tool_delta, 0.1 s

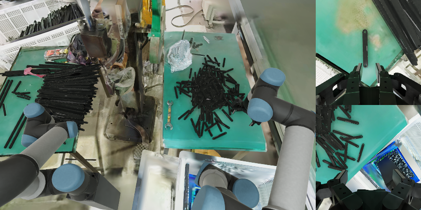R 410 787 432, 0 100 -3, 69 -2 -73, 85. L -557 1027 441, 0 100 -1, 76 1 64, 26. Camera 1101, 1 84 54, 100 -1 0

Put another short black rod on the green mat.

R500500500 L475577439500500504507
